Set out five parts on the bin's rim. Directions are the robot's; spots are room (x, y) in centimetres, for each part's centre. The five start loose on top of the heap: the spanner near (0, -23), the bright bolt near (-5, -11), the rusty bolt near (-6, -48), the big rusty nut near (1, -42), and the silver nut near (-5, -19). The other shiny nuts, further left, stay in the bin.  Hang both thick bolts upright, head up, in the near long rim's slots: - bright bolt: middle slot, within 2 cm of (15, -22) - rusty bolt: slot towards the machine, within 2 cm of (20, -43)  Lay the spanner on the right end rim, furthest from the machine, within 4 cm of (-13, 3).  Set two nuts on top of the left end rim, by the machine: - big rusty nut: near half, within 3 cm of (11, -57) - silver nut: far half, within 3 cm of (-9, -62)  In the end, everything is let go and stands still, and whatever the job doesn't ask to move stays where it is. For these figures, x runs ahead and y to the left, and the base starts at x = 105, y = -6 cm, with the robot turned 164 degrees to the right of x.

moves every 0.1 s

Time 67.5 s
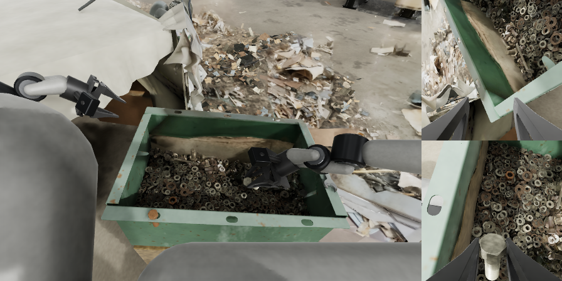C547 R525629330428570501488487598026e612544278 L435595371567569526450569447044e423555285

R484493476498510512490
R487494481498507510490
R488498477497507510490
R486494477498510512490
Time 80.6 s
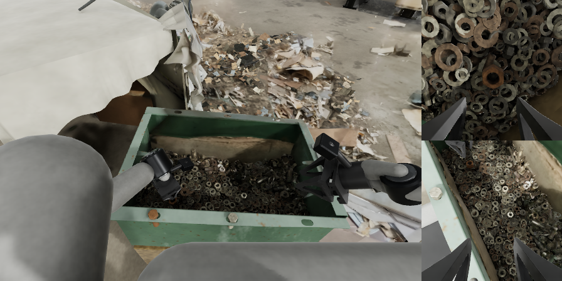C547 R555614323435567535547500588042e618521251 L463669346508599508561502421050e431586271

L500525499499498499500
L502529497
L504522499
L503516502
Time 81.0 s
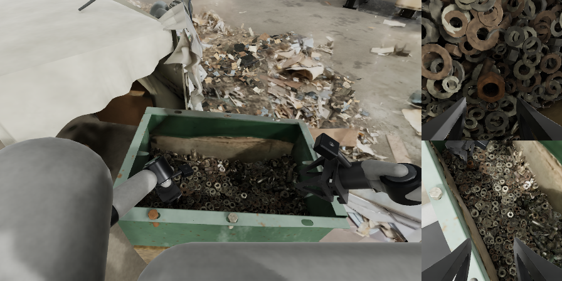C547 R555614323435567535547500588042e618521251 L463679345508599506562500422050e435590271

L501513502500500500500
L501512501
L502509502
L502508503
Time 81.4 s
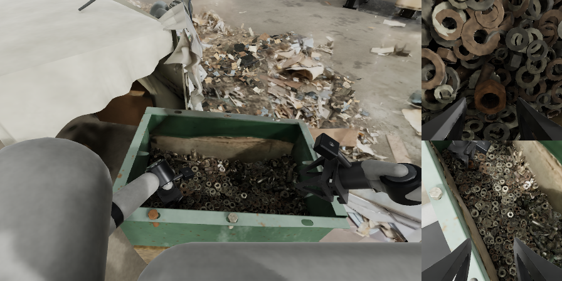C547 R555614323435567535547500588042e618521251 L463683345508599506563499422050e438592272

L500508502
L501508501
L501508501
L500508499
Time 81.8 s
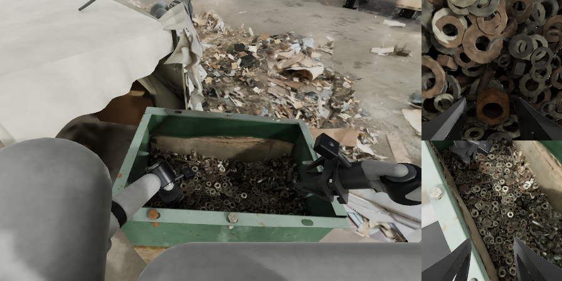C547 R555614323435567535547500588042e618521251 L464684346509599507562500422050e439593273

L498506498
L497505498
L497504498
L497504497
L497504497
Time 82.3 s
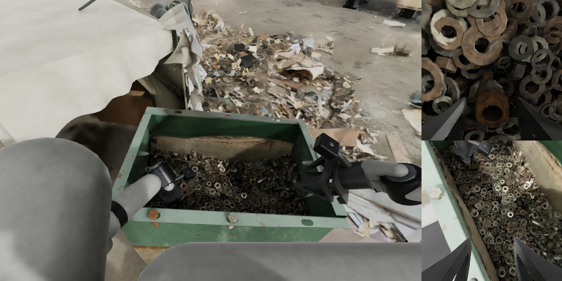C547 R555614323435567535547500588042e618521251 L464685346509599507562500422050e439593273

L498503498
L499503498
L499503498
L499503498
L499502498
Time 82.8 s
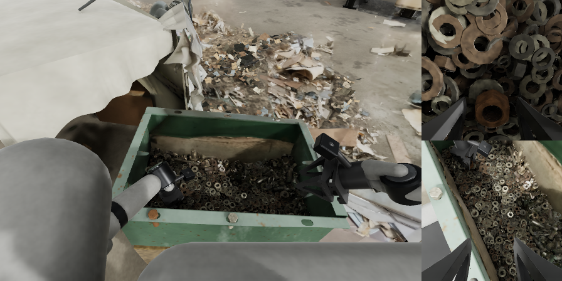C547 R555614323435567535547500588042e618521251 L464685346509599507562500422050e439593273

hold
hold
hold
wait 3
L501500501501500499460
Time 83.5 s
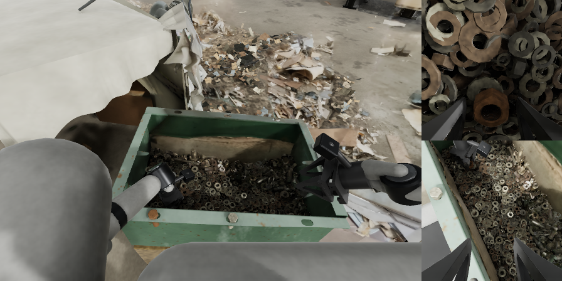C547 R555614323435567535547500588042e618521251 L463686345508599507562500422043e439593272

L501500501500500499460
L502501501500500499465
L503500502501500499471
L503500502501500499471
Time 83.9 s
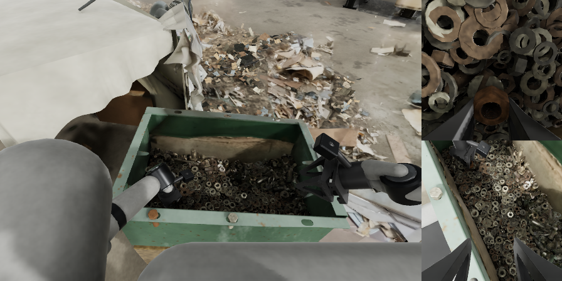C547 R555614323435567535547500588042e618521251 L463686345508599507563500422030e439593272

L502500502500500500471
L502485502
L501471501
L499456502
L495451501
